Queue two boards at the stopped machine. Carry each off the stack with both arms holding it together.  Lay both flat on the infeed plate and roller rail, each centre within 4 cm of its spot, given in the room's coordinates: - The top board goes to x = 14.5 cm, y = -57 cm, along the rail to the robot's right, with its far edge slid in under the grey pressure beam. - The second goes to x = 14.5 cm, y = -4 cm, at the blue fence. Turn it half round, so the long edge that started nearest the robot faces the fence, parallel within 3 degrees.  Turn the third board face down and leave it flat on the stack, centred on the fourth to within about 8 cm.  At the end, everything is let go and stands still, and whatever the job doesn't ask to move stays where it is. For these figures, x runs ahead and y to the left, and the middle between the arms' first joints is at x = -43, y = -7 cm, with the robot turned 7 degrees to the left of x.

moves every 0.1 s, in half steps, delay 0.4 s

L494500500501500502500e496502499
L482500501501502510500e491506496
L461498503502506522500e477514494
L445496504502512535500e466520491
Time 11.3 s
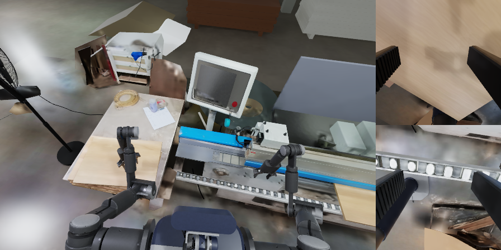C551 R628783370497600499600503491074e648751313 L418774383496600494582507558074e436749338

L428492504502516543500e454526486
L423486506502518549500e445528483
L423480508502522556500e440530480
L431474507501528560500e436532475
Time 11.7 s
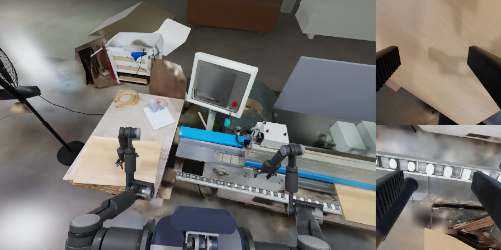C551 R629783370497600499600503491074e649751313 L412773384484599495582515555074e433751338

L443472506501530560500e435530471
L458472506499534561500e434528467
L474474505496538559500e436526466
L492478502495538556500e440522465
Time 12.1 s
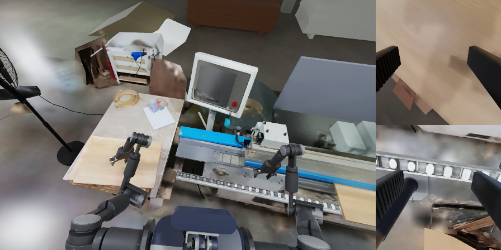C551 R629783370497600499600503491074e649751313 L394768386444583504577550541074e420757334

L506486498494536552500e444520466
L515492496494536545500e451516466
L521498492494532537500e458514469
L522504489494526531500e466510475
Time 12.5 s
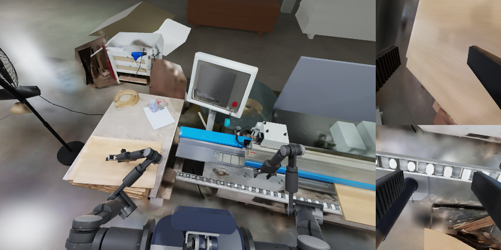C551 R629783370497600499600503491074e649751313 L388762388420556520559577524074e408761328

L520506490496520522500e475506480
L513504494497512511500e486504487
L505504496e496502495
hold
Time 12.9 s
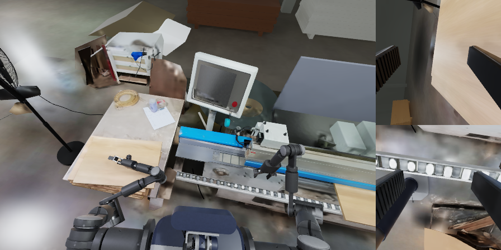C551 R629783370497600499600503491074e649751313 L391760388413530540537593509074e399764323

hold
hold
hold
L492502500499502504500e490502493
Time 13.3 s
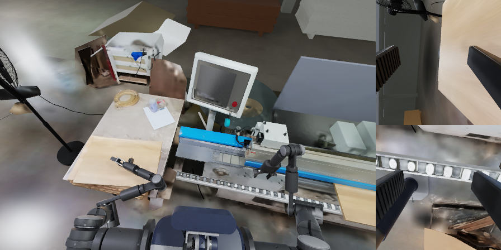C551 R629783370497600499600503491074e649751313 L393760387414524546529596504074e395765320

L463502502496506516500e459502474
L426502505493510533500e421500450
L401498504489516549500e385492427
L395490503482524561500e364476410
L404484507476532574500e349452402
L429480508471538579500e350428406
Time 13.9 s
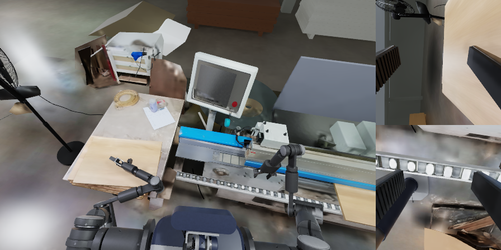C551 R629783370497600499600503491074e649751313 L387760389415515550518598501074e386764314

L464484511468544582500e360406418
L496496509465546581500e377392436
L521512502466546577500e400390456
L534522496471542565500e424400474
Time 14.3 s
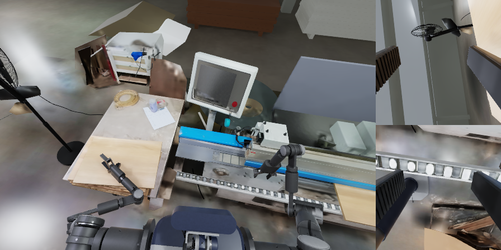C551 R629783370497600499600503491074e649751313 L371757391426488566474596489074e363758300

L533528492477532550500e449420488
L521520494486518529500e472452496
L507510496493508510500e489480499
hold
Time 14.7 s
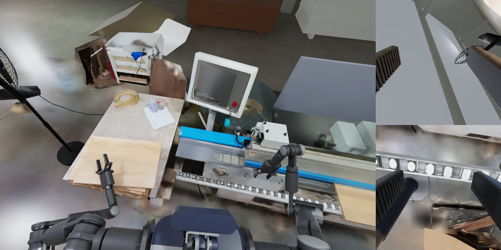C551 R629783370497600499600503491074e649751313 L373757394465475590423563488074e341739288

hold
hold
hold
L498498501e501502498
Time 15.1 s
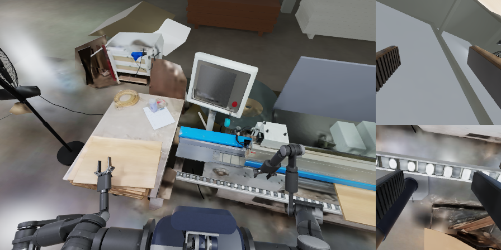C551 R629783370497600499600503491074e649751313 L377760393481478596412547493074e334730286

L496498501501500504500e500500494
L494498500502500508500e497498490
L491498498501502510500e496494487
L489498497500502513500e493488481
L486496496498502515500e491486478
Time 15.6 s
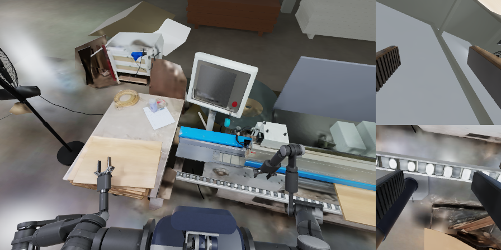C551 R629783370497600499600503491074e649751313 L377760393481478596412547493074e334729286

L486496496499504519500e490484472
L486496496498504523500e489482470
L484496496498504528500e489478468
L484496494498506530500e489474468
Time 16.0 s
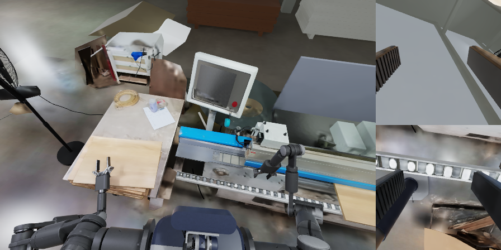C551 R629783370497600499600503491074e649751313 L375759393484476596408540495074e333728283

L486498494497506532500e489470468
L490500493495508535500e489466468
L491500492496510537500e489462468
L492502494495510541500e490462472
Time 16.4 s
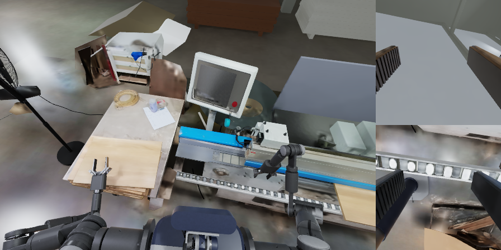C551 R629783370497600499600503491074e649751313 L373757392492475596403523498074e331724277

L496504495494510543500e490458474
L498506492496512543500e491458478
L502510491494514545500e492456479
L502514493493514548500e493456481
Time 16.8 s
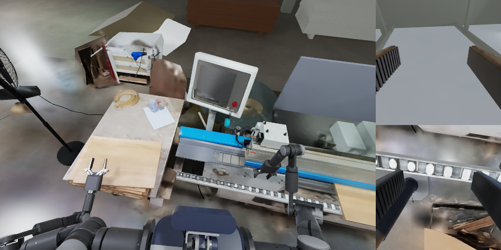C551 R629783370497600499600503491074e649751313 L372756392505477597400496505074e328717270

L505516494493514548500e494456485
L505518494495514547500e495458489
L507520494495514547500e496458493
L505522496495516547500e497458497
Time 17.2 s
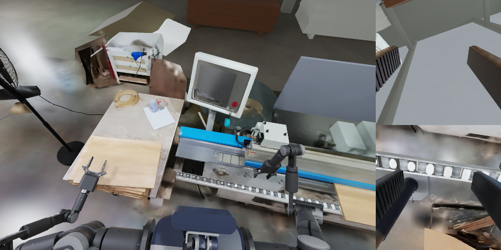C551 R629783370497600499600503491074e649751313 L372757391521484596408464514074e327708266

L505522496494516545500e498462499
L504522499496514545500e498464501
L504522499498514542500e499468504
L502522501498514542500e499470504
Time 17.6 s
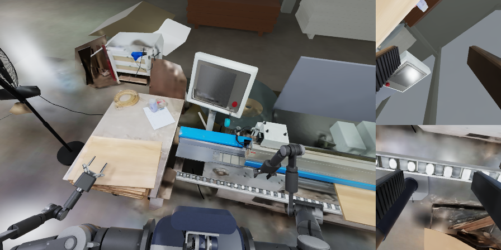C551 R629783370497600499600503491074e649751313 L374761390536500593431432527074e326698263

L501520502497512540500e499472504
L499518504499512538500e500474506
L499516504499512534500e500480508
L498514507501510531500e500482508
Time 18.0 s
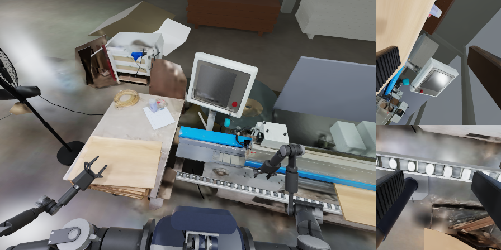C551 R629783370497600499600503491074e649751313 L375765391543513589456416533074e325692264

L496512507501510531500e500484508
L496510507500508527500e500486506
L495506510503506524500e500490506
L496506507502506520500e500492506
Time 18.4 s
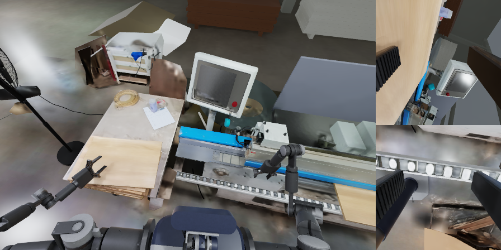C551 R629783370497600499600503491074e649751313 L375768392545525586484408536074e326687265

L494506508501504516500e499494504
L496504507502504514500e499494504
L495502506501504512500e501496504
L497502503500502508500e501496502
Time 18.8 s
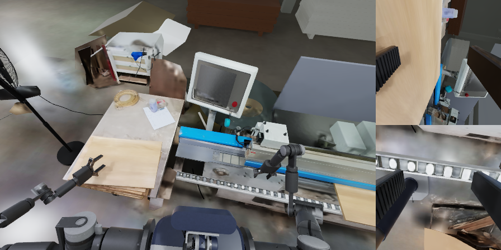C551 R629783370497600499600503491074e649751313 L374770394544533584505406534074e326684266

Le500498500
Le500500500
hold
hold
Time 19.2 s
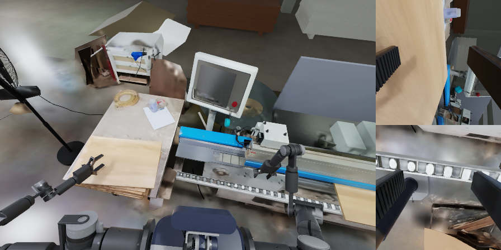C551 R629783370497600499600503491074e649751313 L373770396543537583516407533074e326683267

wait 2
L498512501501500502467
L498524501501500502467
L500518500500500500477
L502516499
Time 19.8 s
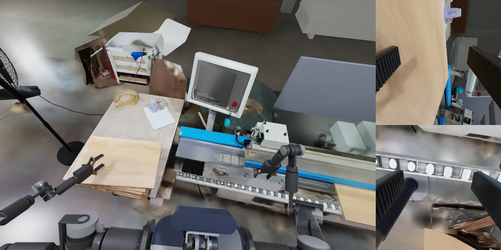C551 R629783370497600499600503491074e649751313 L373770396543537583516407533074e326684267

L500518500500500500505
L500516500
L502514499
L501514498
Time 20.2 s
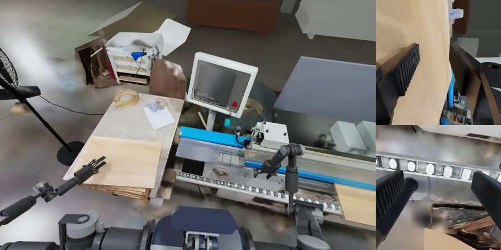C551 R629783370497600499600503491074e649751313 L372774395542537583517407533037e326685269

L501514496
L501512489
L500510487
L500508485
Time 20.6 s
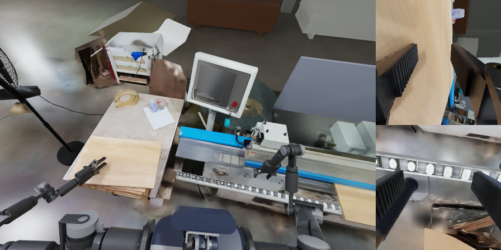C551 R629783370497600499600503491074e649751313 L372776396542537583517407533039e325686270

L499508484
L498508480
L500506477
L499506475
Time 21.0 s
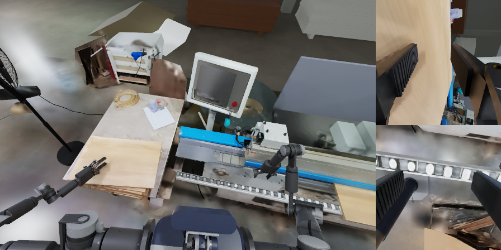C551 R629783370497600499600503491074e649751313 L372776395542535584516406531039e325686270

L499508475
L499506475
L499508473
L499508473
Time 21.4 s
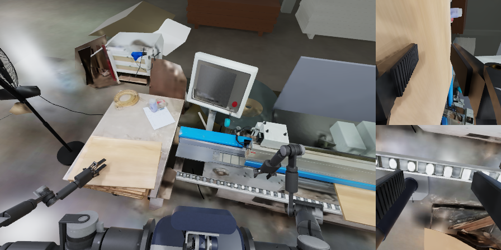C551 R629783370497600499600503491074e649751313 L372776392542535584516406531039e325685269

L499508475
L499508475
L499506475
L499506475
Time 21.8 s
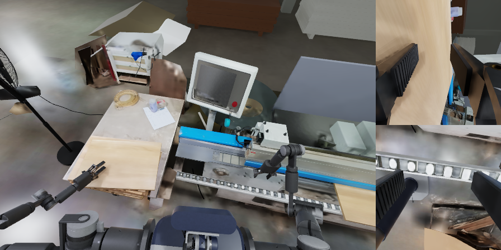C551 R629783370497600499600503491074e649751313 L373777388542534584516406530038e326683267

L499508475
L499508475e501484504
L499506473e501484504
L499514469
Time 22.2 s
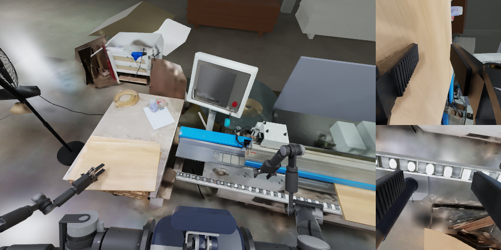C551 R629783370497600499600503491074e649751313 L373777383542534584516406530038e326681265

L499508473
L499508475
L499510473
L498482480
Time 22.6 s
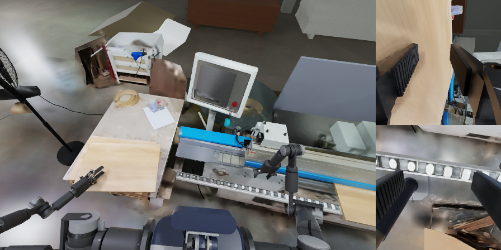C551 R629783370497600499600503491074e649751313 L373777378542534584516406530038e326679265

L498454486
L496440466498500501522
L498430444500500500521
L495462460499498502514
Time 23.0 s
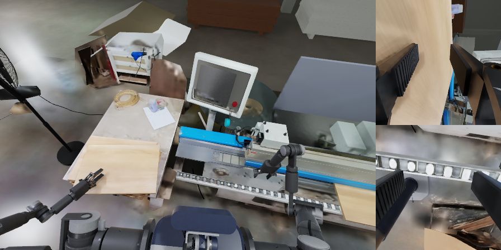C551 R629783370497600499600503491074e649751313 L373777374542535583516406531038e327675262

L494490487e506476500
Le499494511
L501504498
hold
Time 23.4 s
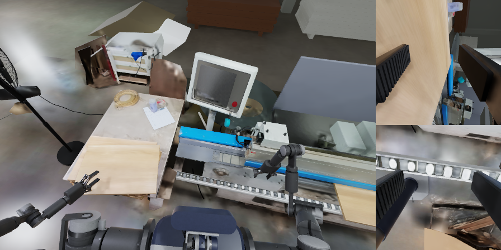C551 R629783370497600499600503491074e649751313 L372767365542537583517407533058e329666256

hold
L501500496501502498500e499500504
L500502485500502494500e500500513
L500510471500502492500e498496521
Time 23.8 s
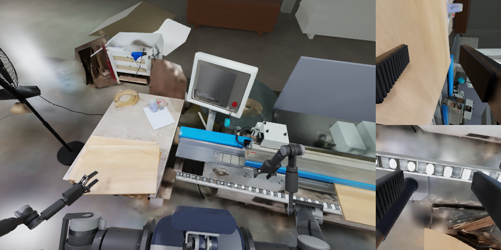C551 R629783370497600499600503491074e649751313 L372767365541538583517407534058e329663257

L500512456501504489500e496498530
L496514445500504485500e496498537
L491512434499504484500e497500540
L487508427497502484500e497502540
L484502423500502485500e497506538
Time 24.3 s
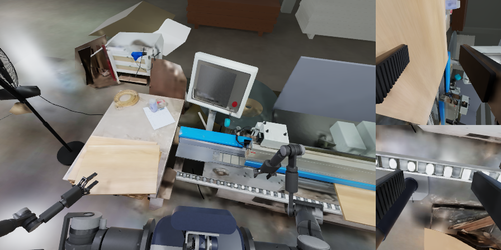C551 R629783370497600499600503491074e649751313 L373766361545534583513406531058e329663259

L482496424500502487500e496510537
L481496428499500488500e497512532
L482492437499500490500e497512526
L486492450500500494500e497512518
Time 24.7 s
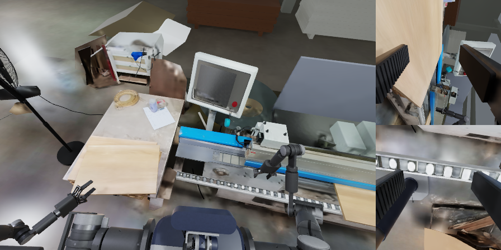C551 R629783370497600499600503491074e649751313 L371765349551526582502404529058e328663267

L491498469e499508511
L497502488e499504504
hold
hold
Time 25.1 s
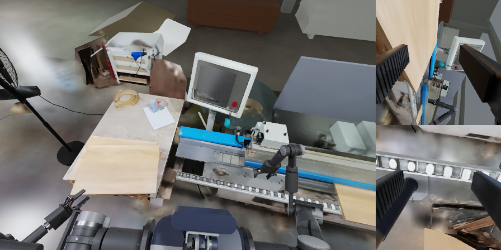C551 R629783370497600499600503491074e649751313 L368762336553520582494404527058e328665273

hold
hold
L494510502504498499500e496522501
L481538512513496500500e487568500
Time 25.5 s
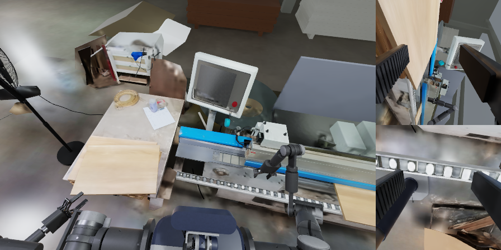C551 R629783370497600499600503491074e649751313 L367762333553520582493404528058e328667274

L470572517522494504500e484620494
L466594512527488507500e491654484
L471596500529484508500e504660472
L478584490525484507500e515640465
L487560483514488504500e514592471
L497528490504494501500e508538485
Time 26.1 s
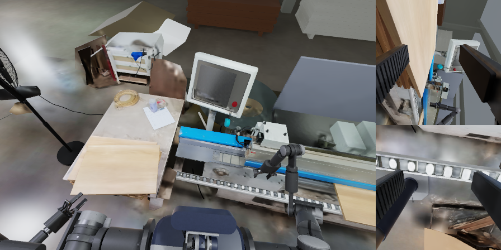C551 R629783370497600499600503491074e649751313 L361771336549511586495401516058e326682273

L501508498
hold
hold
hold
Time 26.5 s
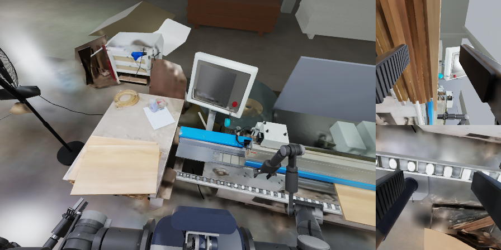C551 R629783370497600499600503491074e649751313 L357786335540500592499400500058e328706268

R500500500500500500485 L505500511
R500500500500500500485 L511500522
R500500500500500500490 L512498526
L507496517
L507496517
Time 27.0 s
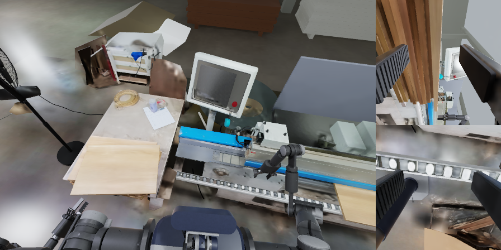C551 R629783370497600499600503491072e649751313 L357786335540500592499400500058e328706268

Re514494498 L509498522
Re516492497 L510498528
L510498528
L509498522
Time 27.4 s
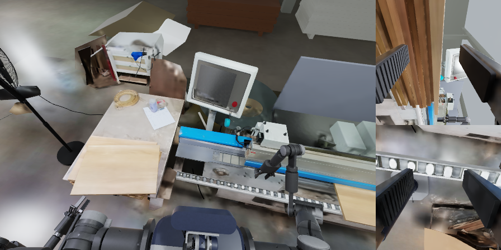C551 R629783370497600499600503491058e649751313 L358786338540500592500400500058e328706268

L511498522
L512498526
L510496528
L510496528
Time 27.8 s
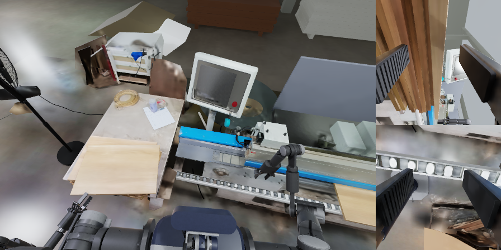C551 R628784370497600499600503492058e650750313 L360786343540500592500400501058e328706269

Re514492498 L509498524
Re514492498 L505498511500500500460
R504500499 L503498503500500500460
L500498500500500500460
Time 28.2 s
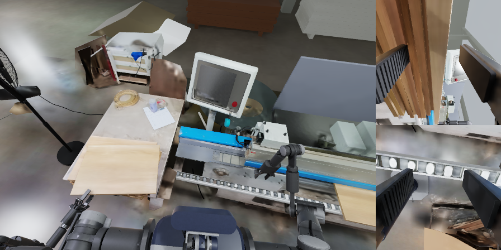C551 R628783370497600499600503492058e651750313 L362786349540500592500400501058e327705270

L500500500500500500472
L500502500500500500486
L501500502500500500486
L501500502499500498486
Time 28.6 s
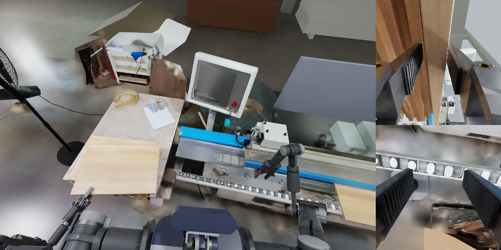C551 R628783370497600499600503492058e652749312 L363785351540500592500400500015e327705270

L500488500
L500476500501500498490
L500474500
L512486499502494499490
L522494498502488499490
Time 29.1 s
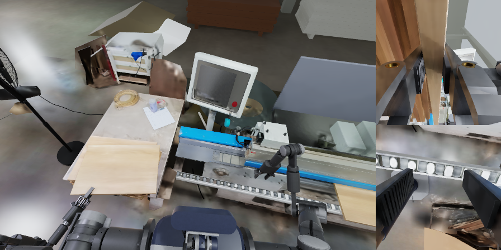C551 R628783370497600499600503492058e652749312 L363785351540500592500400500015e327705270

L529496498499486496490
Re514492498 L529496498499486496490
Re516490497 L527496499499488498490
R504500501 L527498499499488498490
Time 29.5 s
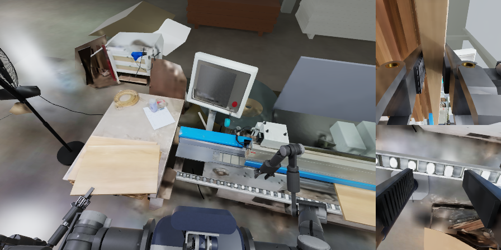C551 R628783370497600499600503492058e652749312 L365784350537501593501400500015e327703270

L529498498501486498490
L529498498501484498490
L526498497501486498490
L524496497501488498490
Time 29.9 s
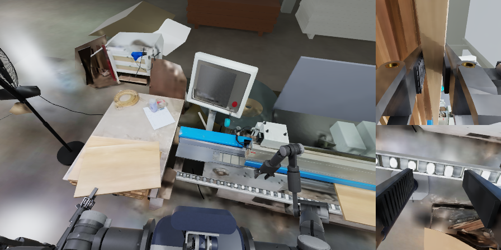C551 R628784370497600499600503492058e654748312 L371784350528501596500400501015e327705269

L516496499499492498490
Re512492499 L516498499499494498490
Re514490498 L516496499502492499490
R504498499 L516496499501492498490
